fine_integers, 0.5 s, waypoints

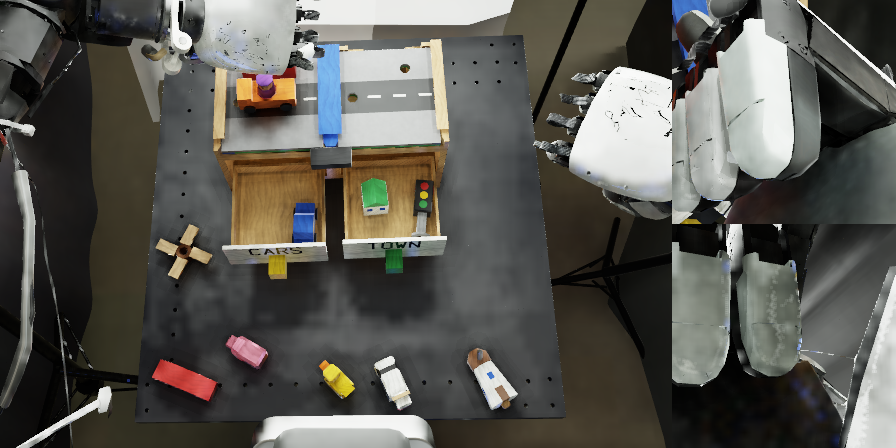R 412 -217 209, -12 31 -94, -51 -84 -21, 28, tips 39 99 68, 41 45 73, 22 74 4, 36 74 -10, 49 73 -28. L 587 101 178, 26 0 -96, 3 -100 1, 68, tips 23 -117 86, 21 -24 89, 23 -73 23, 39 -70 12, 57 -68 2. Camera 129 -10 839, 35 4 -94, 0 -100 -5
41204,-21653,20867,-27569,7284,2888,2796,3890,9896,6785,4119,4549,7338,2218,7419,404,3625,7351,-1049,4872,7290,-2789,58672,10079,17811,31055,437,4165,6804,2291,-11741,8587,2077,-2364,8864,2329,-7269,2287,3947,-7013,1247,5681,-6754,207

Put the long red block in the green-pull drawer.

41206,-21655,20863,-27571,7284,2887,3463,3895,9850,6775,4117,4628,7312,2217,7419,403,3623,7351,-1051,4872,7290,-2789,58684,9837,14977,31160,228,4052,7454,2296,-11698,8587,2086,-2405,8861,2328,-7269,2286,3947,-7013,1247,5681,-6754,207
